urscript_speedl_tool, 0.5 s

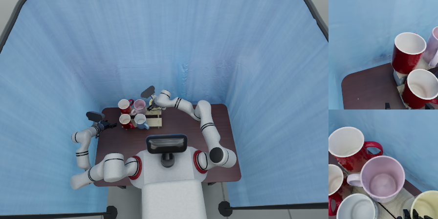R -105 1189 639, -30 91 30, 71 0 70, 6. L -370 1186 520, 19 79 58, 95 -1 -30, 62. Camera 1387, -1 89 46, 100 1 0

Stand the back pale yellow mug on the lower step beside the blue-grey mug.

speedl(in_tool([-0.001, 0.001, 0.002, 0.00, -0.01, 0.01]), a=5) # right
rq_move(153) # right
speedl(in_tool([0.000, 0.000, 0.000, 0.00, 0.00, 0.00]), a=5) # left
rq_move(0) # left
